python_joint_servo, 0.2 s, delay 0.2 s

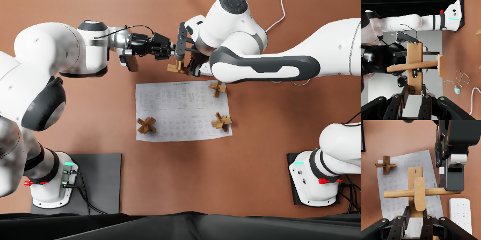R joints -19 1 75 -124 8 138 -32, 317 -21 274, 3 26 -97, 99 -12 0, 27. L joints 88 -23 -116 -133 -119 84 -130, 373 24 314, -18 -98 1, 1 -1 -100, 27. Camera -165 29 1102, 33 -1 -94, -1 -100 1
right.servo_j([-0.327, 0.023, 1.308, -2.167, 0.133, 2.412, -0.554])
right.gripper.move(0.027)
left.servo_j([1.529, -0.407, -2.029, -2.330, -2.078, 1.464, -2.271])
left.gripper.move(0.027)

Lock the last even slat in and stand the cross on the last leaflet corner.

right.servo_j([-0.300, 0.157, 1.279, -2.054, 0.032, 2.256, -0.494])
right.gripper.move(0.001)
left.servo_j([1.530, -0.410, -2.028, -2.330, -2.077, 1.465, -2.272])
left.gripper.move(0.000)
